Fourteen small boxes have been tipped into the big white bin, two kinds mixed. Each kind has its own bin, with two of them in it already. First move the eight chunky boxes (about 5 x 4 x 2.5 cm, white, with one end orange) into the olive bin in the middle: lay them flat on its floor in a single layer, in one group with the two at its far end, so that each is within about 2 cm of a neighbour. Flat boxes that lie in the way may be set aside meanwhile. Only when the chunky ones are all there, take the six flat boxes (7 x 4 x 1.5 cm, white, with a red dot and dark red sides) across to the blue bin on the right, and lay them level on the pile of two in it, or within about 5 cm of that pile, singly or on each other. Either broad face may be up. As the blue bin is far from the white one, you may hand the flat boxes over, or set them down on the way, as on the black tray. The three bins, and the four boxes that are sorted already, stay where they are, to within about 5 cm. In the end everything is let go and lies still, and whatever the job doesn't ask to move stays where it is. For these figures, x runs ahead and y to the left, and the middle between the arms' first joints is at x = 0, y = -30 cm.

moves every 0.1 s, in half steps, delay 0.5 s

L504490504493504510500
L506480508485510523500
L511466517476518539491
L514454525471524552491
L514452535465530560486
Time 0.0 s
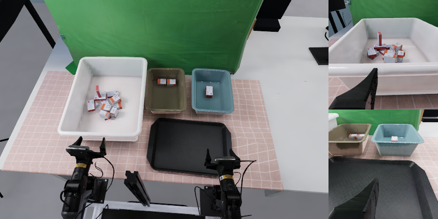C559 R565726328501532595600499500100 L419720340504523597600502495100

L515456543464534564490
L515462553464536564485
L515468557464538562490
L516478565463542560484
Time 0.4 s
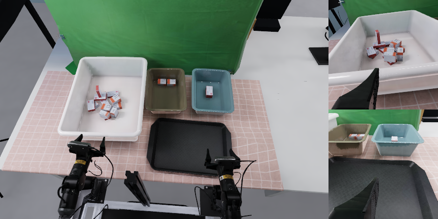C559 R565726328501532595600499500100 L420717341506533594598514489094

L516484569463542558488
L518494575463544558492
L523500577463544556500
L521510579463548556500
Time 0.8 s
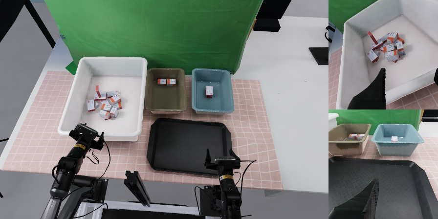C559 R565726328501532595600499500100 L423709350507556583581545463073

L521518581461548554500
L525528583461550552500
L527538581461550552500
L527546579461552550500
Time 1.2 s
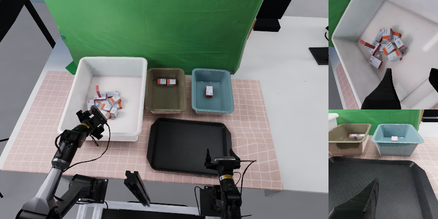C559 R565726328501532595600499500100 L425707360504572569556556439060

L529554576459552549500
L526560567459548545500
L523564557460544540500
L512562535467530526500
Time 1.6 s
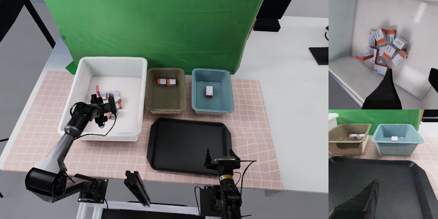C559 R565726328501532595600499500100 L429711374496586551519550416060

L503558518477518515500
L498536506486508507500
L498516502494502504500
hold
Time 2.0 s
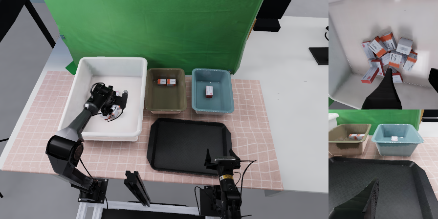C559 R565726328501532595600499500100 L434722389483594531479527406060

hold
hold
hold
hold
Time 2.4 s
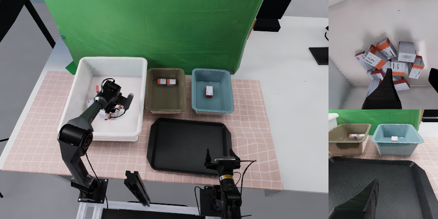C559 R565726328501532595600499500100 L435729391480595524470517406060

hold
hold
hold
hold
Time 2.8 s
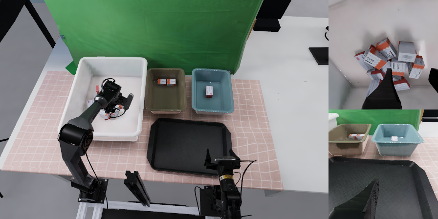C559 R565726328501532595600499500100 L434729391479595524470517406060

L494518500492500500500
L488536503484500503500
L484558501476500503500
L482572501472500504500
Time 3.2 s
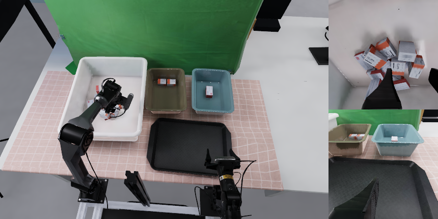C559 R565726328501532595600499500100 L434729391479595523470516406060

L488570499480500501500
L492562498490500499500
L496546500
L498538500
L500526498
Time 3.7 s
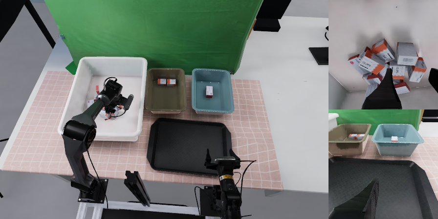C559 R565726328501532595600499500100 L433736392476596515470508405060

L500516498
L498510496
L498508496
L498510496498500498460
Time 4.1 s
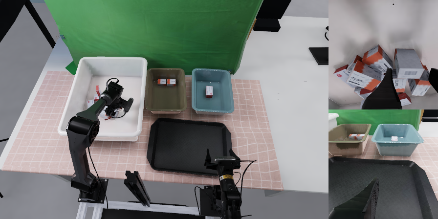C559 R565726328501532595600499500100 L431745392475596509470501405060

L498512496498500498460
L500510496498500498475
L500508498498500498483
L500492496498500498483
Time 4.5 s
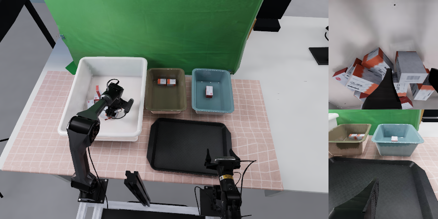C559 R565726328501532595600499500100 L431746392476597509469501405060

L502478496498500498483
L506452502506498498490
L510426507516496497490
L524402533532484494490
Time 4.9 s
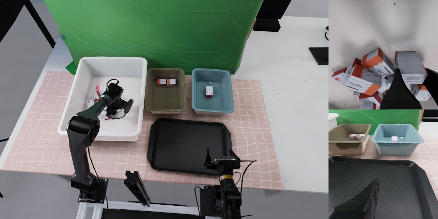C559 R565726328501532595600499500100 L431746392476597509470501405037

L539390554546472491490
L554382569555462485490
L560376571559458481490
L568374570560456472490
L574374568560456468490
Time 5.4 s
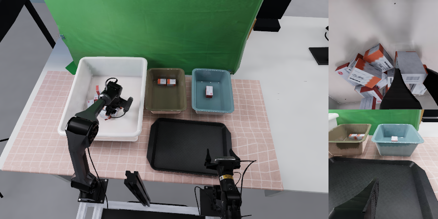C559 R565726328501532595600499500100 L431741392477597511472504404037

L584382567558456461490
L594392567553456455490
L608420564545456447490
L618444561539456444490
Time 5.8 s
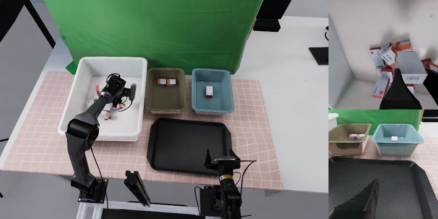C559 R565726328501532595600499500100 L440725403479592532494532405037

L622472559535458440490
L621490555534458438490
L617508551532462438490
L613520545533466440490
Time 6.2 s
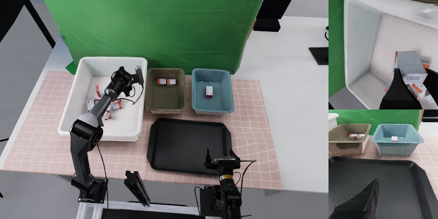C559 R565726328501532595600499500100 L456707415487582556531557424037

L610532536531472440490
L610540528529478440490
L613554511521488441490
L616566499514494439490
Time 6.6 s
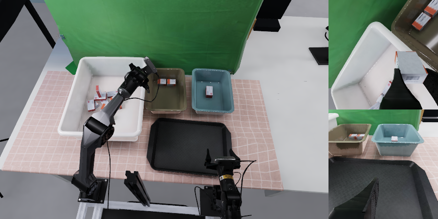C559 R565726328501532595600499500100 L473708422495576565561554442037

L611566483509500443490
L607564476503504446490
L579550487502506462490
L552540503503506478490
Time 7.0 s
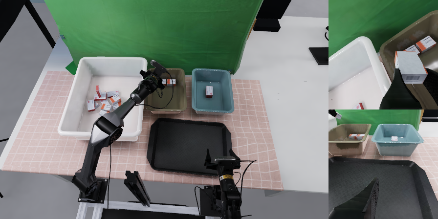C559 R565726328501532595600499500100 L490717427505566575584538461037

L527516508503504490490
L514496505504502494490
L510480505506502496490
L510472505508502496490
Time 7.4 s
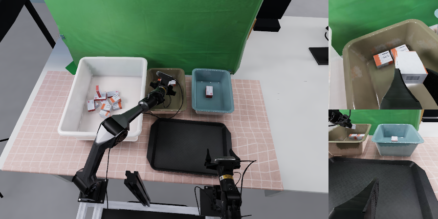C559 R565726328501532595600499500100 L506731425521560577593512465037

L510472505508504496490
L512472503506504496490
L510476501504504496490
L506480502
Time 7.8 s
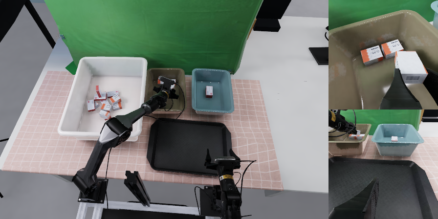C559 R565726328501532595600499500100 L509738425525560576593507464037

L504486500
L502488500
L500492500
L500496500
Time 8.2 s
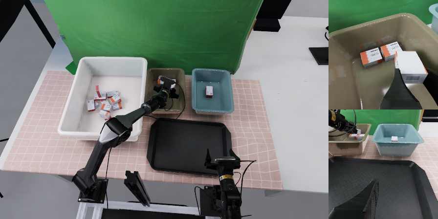C559 R565726328501532595600499500100 L510737425526558577593507464037

hold
hold
hold
L502512504504498500490
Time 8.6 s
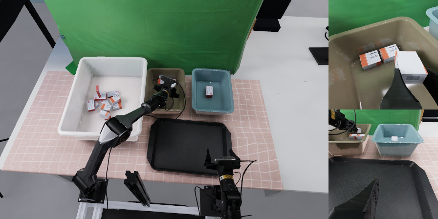C559 R565726328501532595600499500100 L511735426527558577593506463037

L506524508
L513550515506500502490
L519578521
L519584523
L515578523
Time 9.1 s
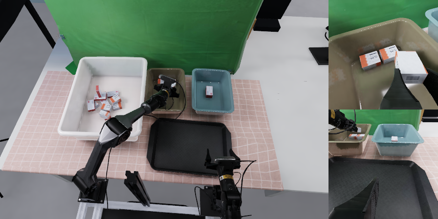C559 R565726328501532595600499500100 L511735426527557577593506463037

L511558519
L505544518
L501530512
L498522506
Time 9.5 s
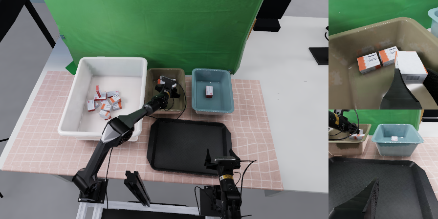C559 R565726328501532595600499500100 L512741429527554579593507463037

L496516502
L496516500
L496518502500500502514
L496518502500500502512
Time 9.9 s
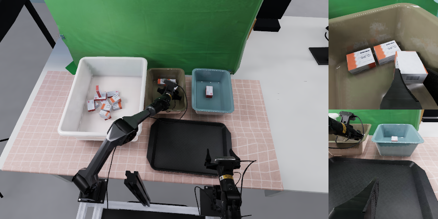C559 R565726328501532595600499500100 L515748431528554579592507463037

L496516502500498502508
L496516500
L494500492
L491478484
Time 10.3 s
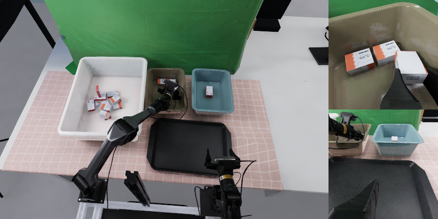C559 R565726328501532595600499500100 L515749432528554579592507462040

L479448483500496502505
L467420488502494502505
L444394505502486506515
L425382518502482508513
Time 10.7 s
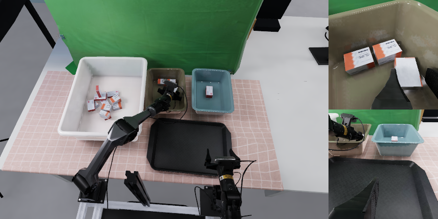C559 R565726328501532595600499500100 L515750432528554579592507462048

L403374522497478510514
L389364521493478510509
L372372506487484511505
L361390492479490511500
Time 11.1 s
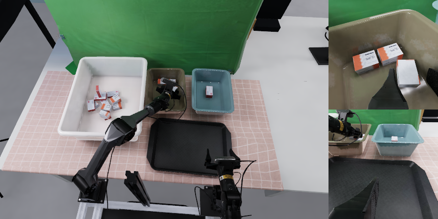C559 R565726328501532595600499500100 L513742430527553580593508464056

L348424477475494512500
L340452467471496512500
L337480451469498510500
L338500441468498508500
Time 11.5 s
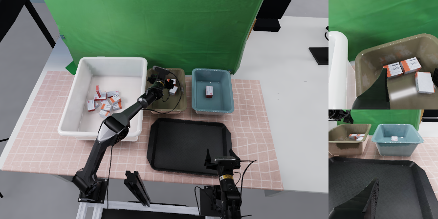C559 R565726328501532595600499500100 L498723434515556582596513474073

L345518427468498506500
L351524419470496504500
L360530406472496500500
L368532396474496496500
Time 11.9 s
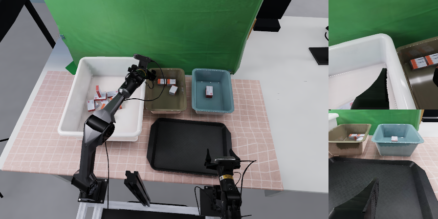C559 R565726328501532595600499500100 L472709432507566575596515477073

L381536383476498493500
L392538372477498489500
L418538371485502485500
L438536373491506481500
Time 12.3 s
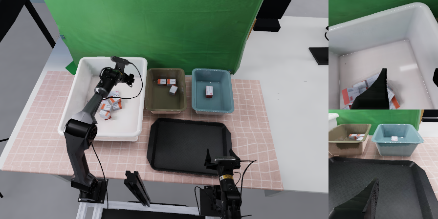C559 R565726328501532595600499500100 L444710422502578563596515478073

L469542422497508486500
L492546466499506490500
L504532494502502496500
L506516500
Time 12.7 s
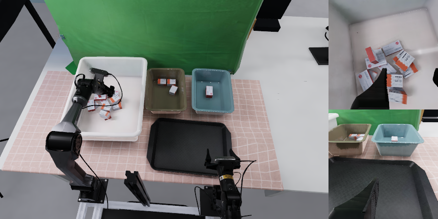C559 R565726328501532595600499500100 L421717399504587550598507479073

L506510500
L506508498
L504510496
L504510496
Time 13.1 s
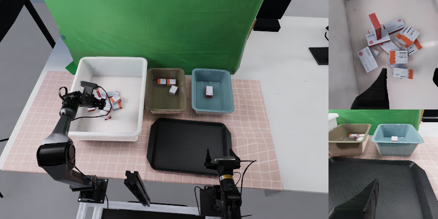C559 R565726328501532595600499500100 L416722390511587548597501477073

L504508498
L504504498
hold
hold
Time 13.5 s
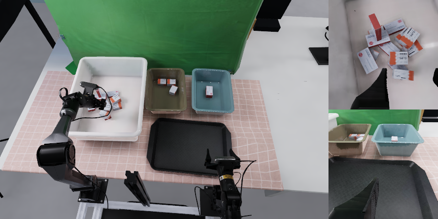C559 R565726328501532595600499500100 L416723390511586549597501477073

hold
hold
hold
L505518512
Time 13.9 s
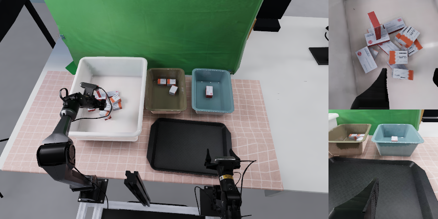C559 R565726328501532595600499500100 L416724390511587549597500477073

L505534522
L508562536
L511582543
L510586539
L508584534
L506570526
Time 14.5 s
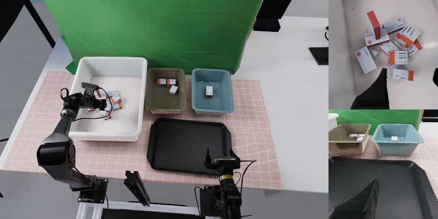C559 R565726328501532595600499500100 L417725391511587549597500477073

L503558520
L501542514
L501530510
L500516506
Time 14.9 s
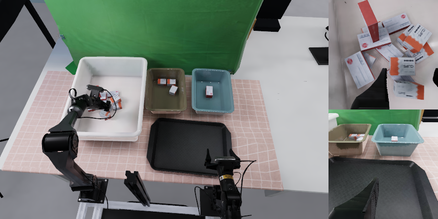C559 R565726328501532595600499500100 L419741397511587548597500477073

L500506502
hold
hold
hold
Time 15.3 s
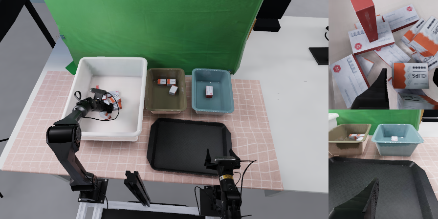C559 R565726328501532595600499500100 L419749400511587548597500478073

hold
L500502500500500498461
L500502500500500498461
L500502500500500500475
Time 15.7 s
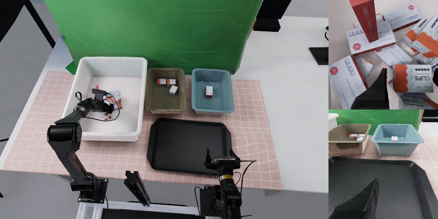C559 R565726328501532595600499500100 L419750400511587549597500477073

L498504500500500500490
L498486498500500500490
L498470496500500500490
L506440502500502500490
L513412509502506500490
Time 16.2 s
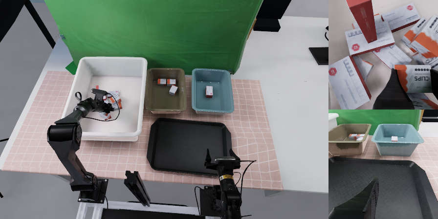C559 R565726328501532595600499500100 L420750400512587549597499477046

L536386538506518502490
L564374558510530501490
L596376572512542503490
L613388576514548503490
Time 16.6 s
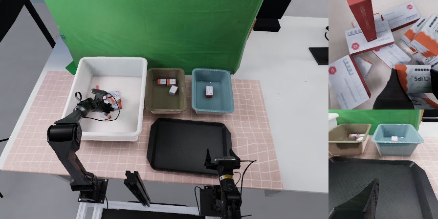C559 R565726328501532595600499500100 L420749399512587547597499477046

L630406570516554505490
L638416564518558505490
L651424551520560503490
L659428541522562503490
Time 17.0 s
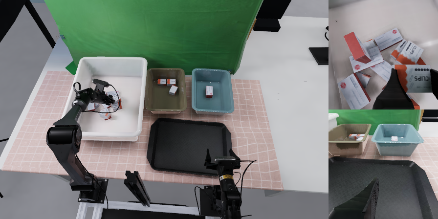C559 R565726328501532595600499500100 L426733406517585549594500467046

L668444524522564503490
L673458512522566503490
L672490494520566503490
L669514482518566503490
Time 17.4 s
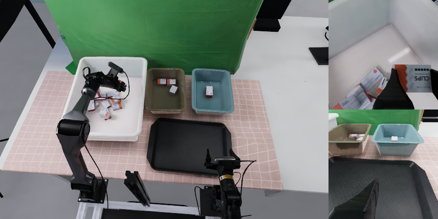C559 R565726328501532595600499500100 L447719419530581550580507441046

L659546471514564505490
L650564465512560505490
L632572458510554505490
L618570457508550504490
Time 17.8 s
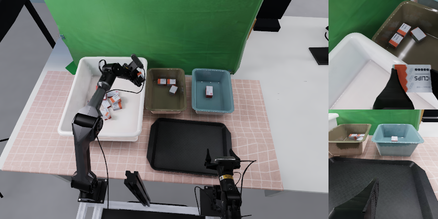C559 R565726328501532595600499500100 L474712425546576546554517418046

L580554469508536504490
L549538483506524502490
L524510495504512500490
L510490499504506498490
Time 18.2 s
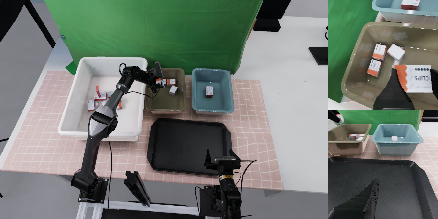C559 R565726328501532595600499500100 L503725420558575531518525405046

L504478500
L502476498
L502478498
L502480498
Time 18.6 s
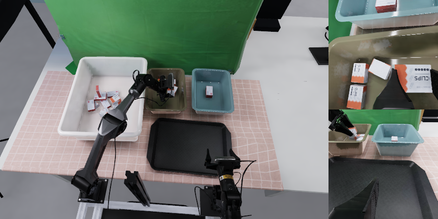C559 R565726328501532595600499500100 L513736416560577522502526404046

L502480498
L502482500
L502486500
L500492500
